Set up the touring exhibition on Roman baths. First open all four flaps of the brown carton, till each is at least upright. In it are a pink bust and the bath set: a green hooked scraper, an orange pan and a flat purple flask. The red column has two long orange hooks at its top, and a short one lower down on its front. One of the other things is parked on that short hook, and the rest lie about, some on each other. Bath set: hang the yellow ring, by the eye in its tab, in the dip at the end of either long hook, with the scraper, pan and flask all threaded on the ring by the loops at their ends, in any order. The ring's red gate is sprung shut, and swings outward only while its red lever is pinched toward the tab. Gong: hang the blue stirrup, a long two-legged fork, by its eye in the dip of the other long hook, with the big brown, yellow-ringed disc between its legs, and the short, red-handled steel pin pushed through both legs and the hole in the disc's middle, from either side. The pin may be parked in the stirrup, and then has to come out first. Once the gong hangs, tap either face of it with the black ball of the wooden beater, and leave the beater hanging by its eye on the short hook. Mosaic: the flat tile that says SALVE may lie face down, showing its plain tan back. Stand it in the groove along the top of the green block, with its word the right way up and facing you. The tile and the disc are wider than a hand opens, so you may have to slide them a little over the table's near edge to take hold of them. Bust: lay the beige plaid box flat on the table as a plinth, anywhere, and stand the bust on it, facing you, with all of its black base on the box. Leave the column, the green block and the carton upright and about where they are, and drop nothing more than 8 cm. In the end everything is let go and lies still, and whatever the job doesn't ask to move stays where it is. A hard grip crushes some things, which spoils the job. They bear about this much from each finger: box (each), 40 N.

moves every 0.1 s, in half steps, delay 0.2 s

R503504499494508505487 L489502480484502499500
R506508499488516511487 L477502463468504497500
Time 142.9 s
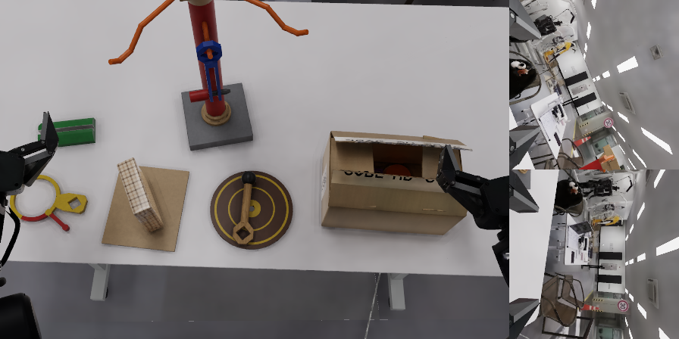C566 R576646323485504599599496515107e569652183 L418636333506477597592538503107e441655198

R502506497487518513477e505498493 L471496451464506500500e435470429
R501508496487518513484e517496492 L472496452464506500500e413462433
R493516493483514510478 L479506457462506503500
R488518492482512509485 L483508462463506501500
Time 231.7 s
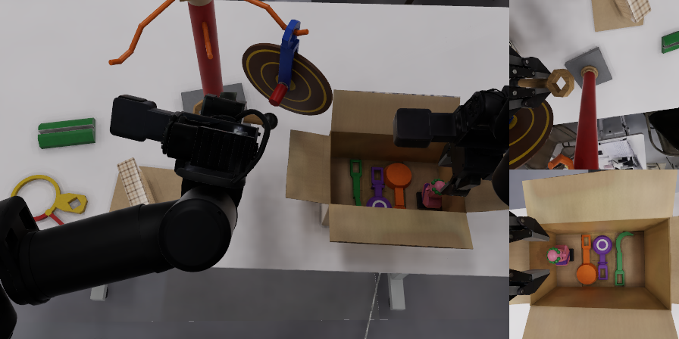C566 R579686321500600501508499600041e615610247 L491663339506578563521437575014e425632265

L521496543e527482528
L505494518
L501500503
L485500475
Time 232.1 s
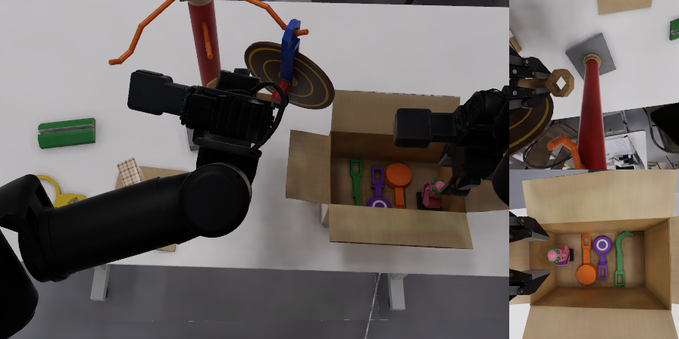C566 R579686321500600501508499600041e615610247 L496663347506577563521437575014e429630268

L472500449
L477504455
L471498461501506503490e454486490
L456490458505510503490e432480483
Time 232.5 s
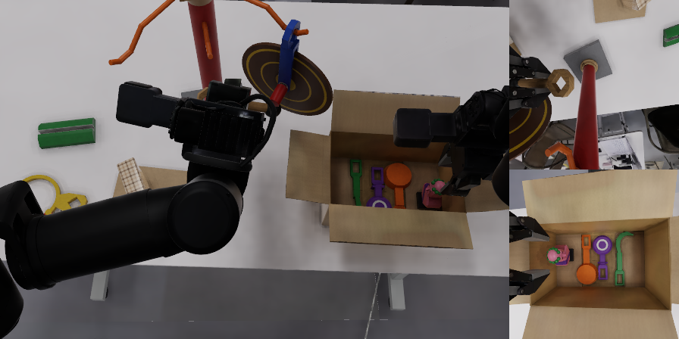C566 R579686321500600501508499600041e615610247 L492662342506577563521437575014e425630267

L466492475505506503490
L464488485509512504490
L446478490514522507490
L445482492512518508490
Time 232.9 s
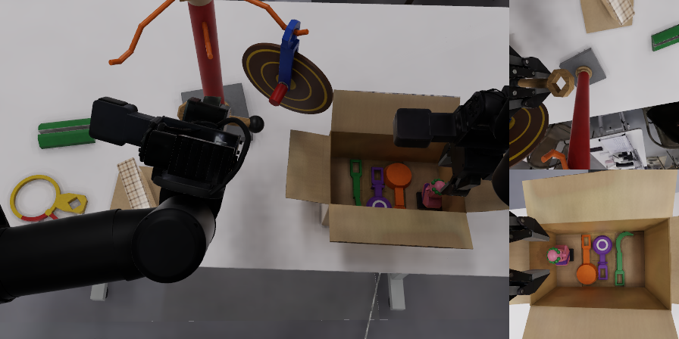C566 R579686321500600501508499600041e615610247 L485660336509574567528434570014e413626263

L449478489514518507490
L443474488518524510490
L452484492512516508490
L463484494512514511490
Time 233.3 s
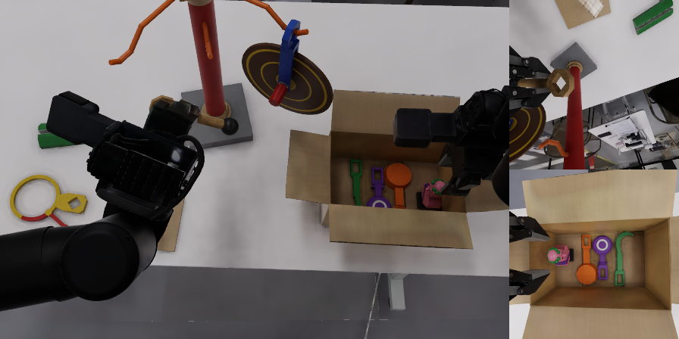C566 R579686321500600501508499600041e615610247 L474656334514568572540430558014e399621256

L463478494519520515490
L462478496523520520490
L475484495521520522490
L491490496520518524490
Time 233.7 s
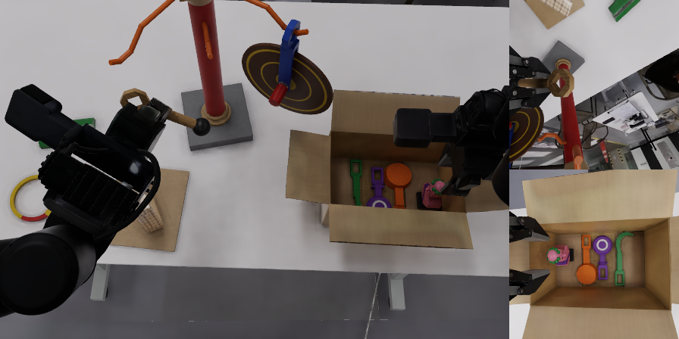C566 R579686321500600501508499600041e615610247 L466652334518560578554428543014e388612248

L497492498521514526490
L509498497519512530490
L515502496516510530490
L529504496515506532490
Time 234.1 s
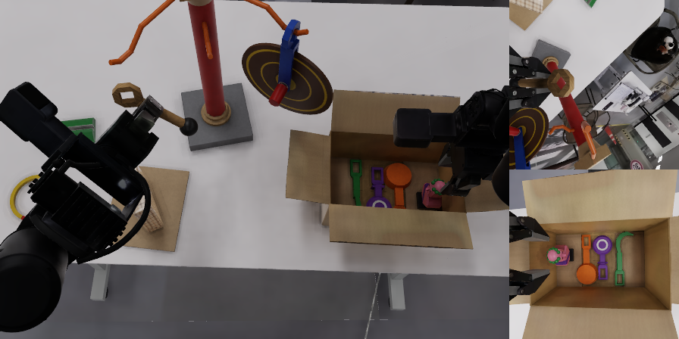C566 R579686321500600501508499600041e615610247 L464649333518550585571434524014e385609245

L534506496514504533490
L543506498511504534490
L541504504510500536490e543538529
L544500510508498534490e548538533
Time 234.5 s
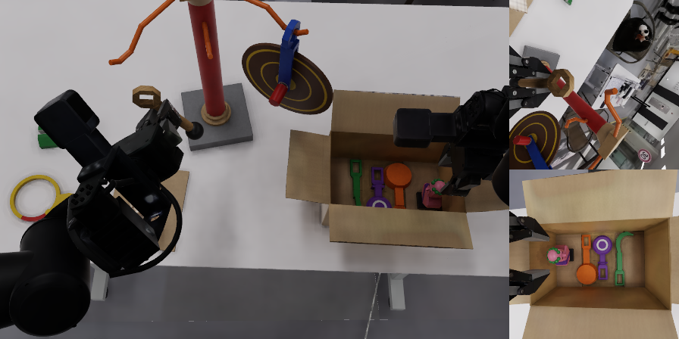C566 R579686321500600501508499600041e615610247 L470650332510544589586451515014e390614249

L540498513506496533490
L538494516505496532490
L533494515502496528490
L527494514501496523490
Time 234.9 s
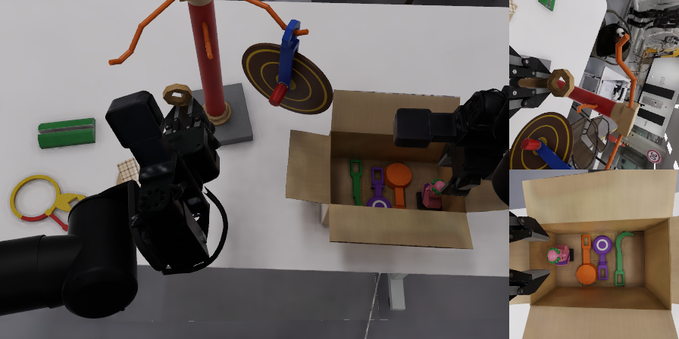C566 R579686321500600501508499600041e615610247 L478650334497541591596475514014e399620256

L513496509502498511490
L510496507503498509490e517516500
L510498507501498513490e522520500
L514498507499498512490
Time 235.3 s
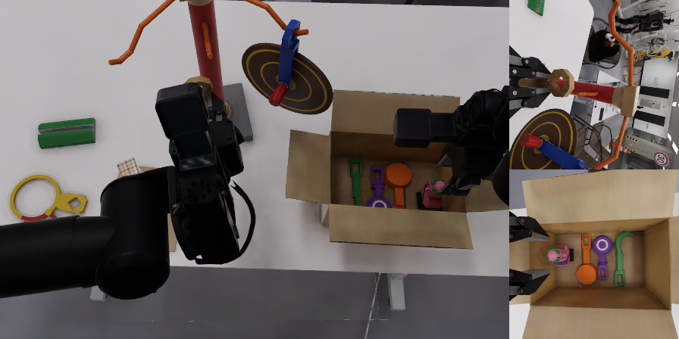C566 R579686321500600501508499600041e615610247 L483649336490539592598488516014e406622262

L512498508500496510490
L513496506502496511490
L512496508502498511490
L503504502498496506490
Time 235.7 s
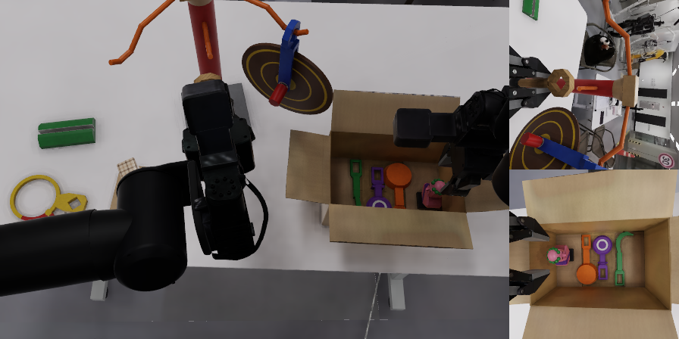C566 R579686321500600501508499600041e615610247 L486649337485537592598497517014e411625263

Le509520487
hold
hold
hold
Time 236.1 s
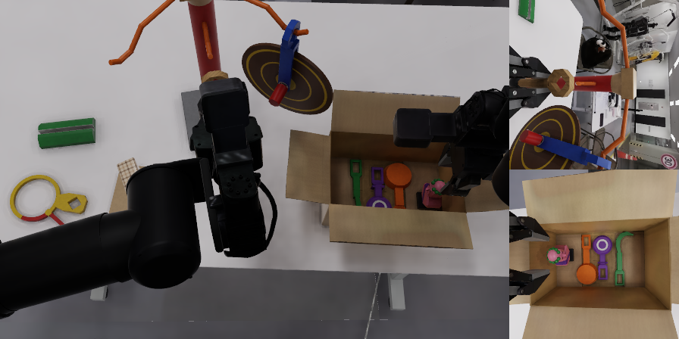C566 R579686321500600501508499600041e615610247 L487649338483537591598501518014e415631260

hold
L496500519
L494502537498500499490
L493498539
L495496533e511510495
L496502527e511516491
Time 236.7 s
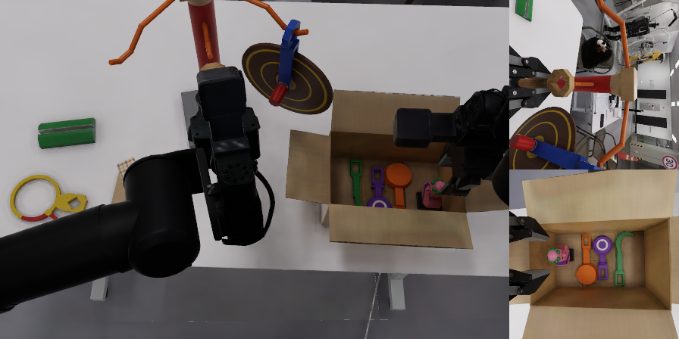C566 R579686321500600501508499600041e615610247 L486649342483537591598501519014e415631260

L495508521
L496510519
L499508519
L496506519
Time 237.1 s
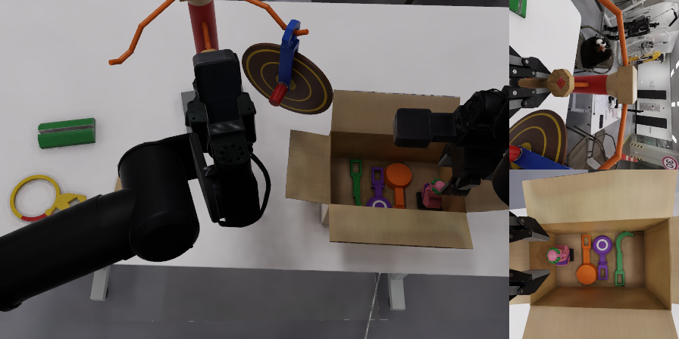C566 R579686321500600501508499600041e615610247 L485650347483537591598500519014e417632260

L496506519e511514491
L499502512e511518488
L500506507
L499504512
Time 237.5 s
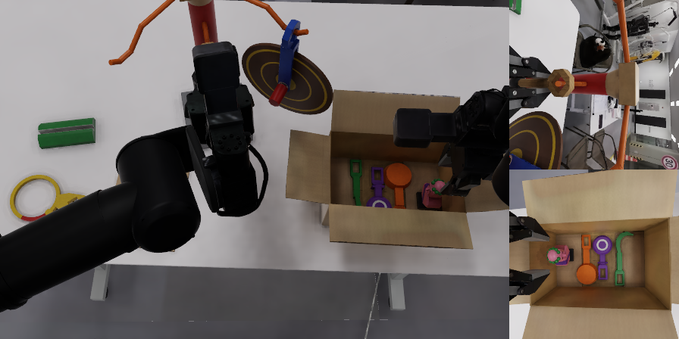C566 R579686321500600501508499600041e615610247 L485651351483537591598501519014e418633260

L498504513
L500506507
L501510503e509516487
L502512501e510518485
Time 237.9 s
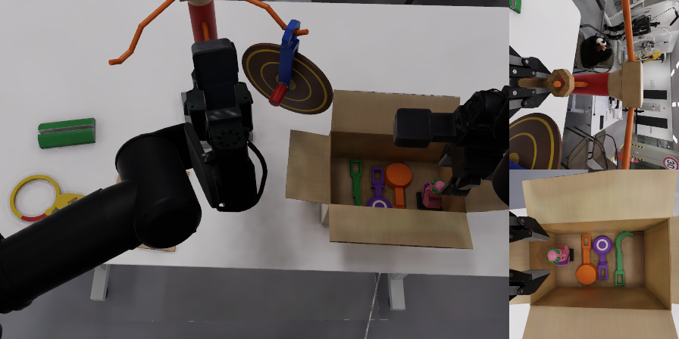C566 R579686321500600501508499600041e615610247 L484652353482537591598501519014e419634259

L500510500
hold
hold
hold
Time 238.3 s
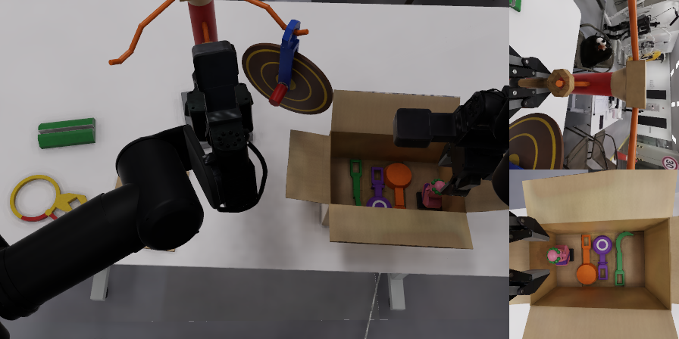C566 R579686321500600501508499600041e615610247 L484654353483537591598500519014e420636257

L500502500500500500527
L501502498500500500527
L501500498498500499522
L501498498500500500506
hold
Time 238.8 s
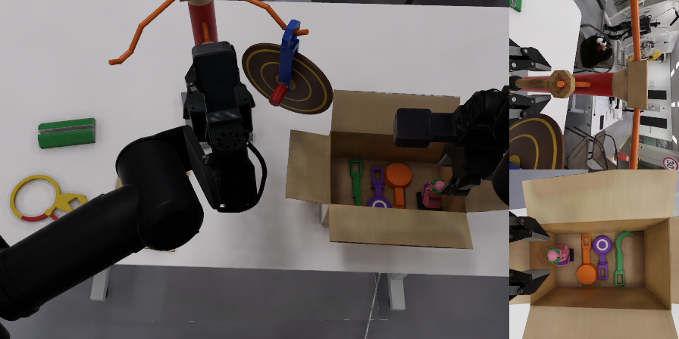C566 R579686321500600501508499600041e615610247 L484654353483537591598500519037e420636257

hold
hold
L506488473
L512478447
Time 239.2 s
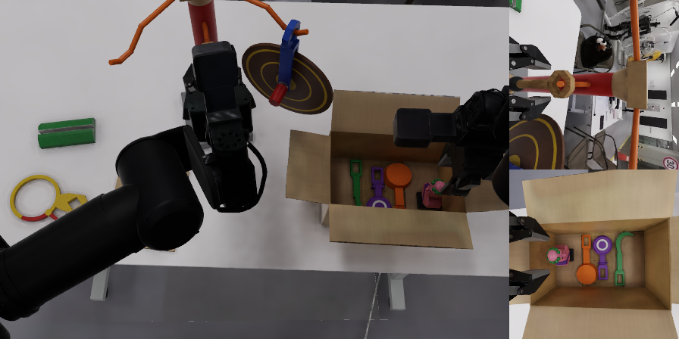C566 R579686321500600501508499600041e615610247 L484654353482537591598500519040e420636257

L513478439498504499500
L506482441499506497500e486518464
L493486454500516493508e461510451
L480494465500524490508
